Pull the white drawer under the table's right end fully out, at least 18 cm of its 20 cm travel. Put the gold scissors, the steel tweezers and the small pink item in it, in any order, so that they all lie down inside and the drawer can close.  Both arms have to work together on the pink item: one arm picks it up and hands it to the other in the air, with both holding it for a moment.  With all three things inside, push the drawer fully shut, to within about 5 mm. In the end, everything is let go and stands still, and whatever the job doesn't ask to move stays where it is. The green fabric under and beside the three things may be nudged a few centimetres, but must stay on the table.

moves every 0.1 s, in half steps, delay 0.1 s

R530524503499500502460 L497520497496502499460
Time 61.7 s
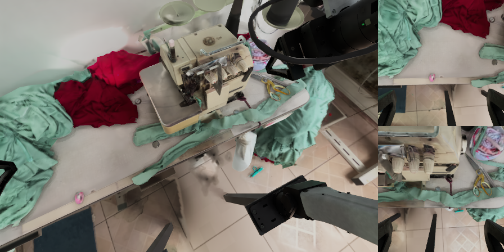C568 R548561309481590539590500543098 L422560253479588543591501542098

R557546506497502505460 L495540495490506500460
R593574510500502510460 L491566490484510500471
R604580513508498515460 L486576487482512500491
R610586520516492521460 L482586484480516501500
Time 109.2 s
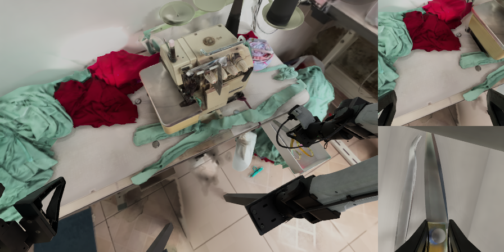C568 R599654306481594529579498561022 L433571253493565576599499510098

R475516492500498510490
R479514491500498508490
R486506495
R494502501
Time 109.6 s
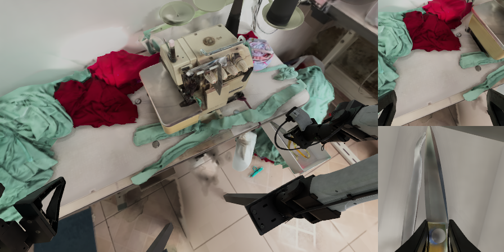C568 R596656304477593528579501561022 L433571253493565576599499510098

hold
hold
hold
hold
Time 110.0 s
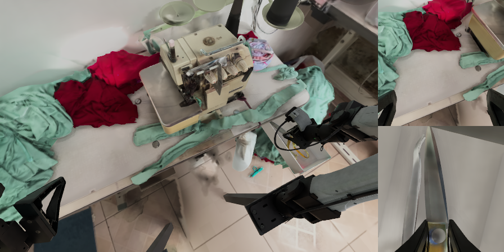C568 R596656305476593529579501561022 L433571253493565576599499510098

R500500498500500500514
R500500500500500500509
R500500498500500500507
hold
hold
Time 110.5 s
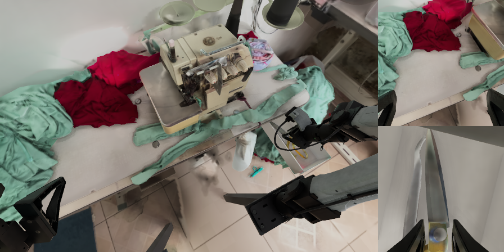C568 R596656305476592530579501562031 L433571253493565576599499510098

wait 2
R501472496
R502442491
R505414486500500498470
R508398482500500498470
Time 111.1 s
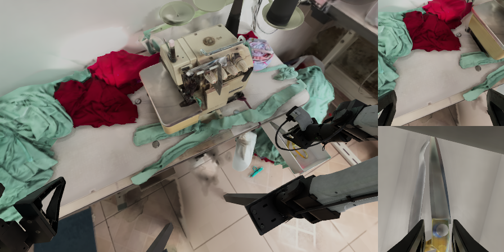C568 R595650304477592530578500562012 L433571253493565576599499510098

R525406444495512505489
R539420408493524512500
R554438363499542519500
R557450341507550519500
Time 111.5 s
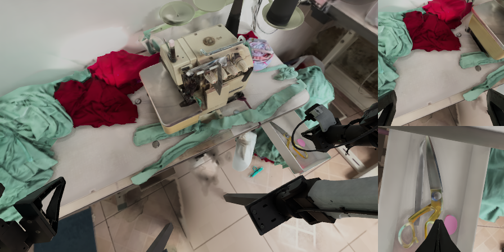C568 R604637293480592534587500550000 L433571253493565576599499510098

R548484348527548524500
R530518365540538529500
R503548421543524532500
R490560469543512531500
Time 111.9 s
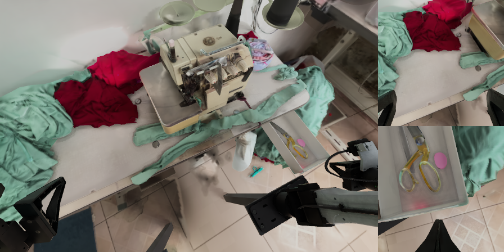C568 R615640266482584552598510517000 L433571253493565576599499510098

R495548505534502514500
R511542510525504500500
R520520505514504490500
R517508504508504492500
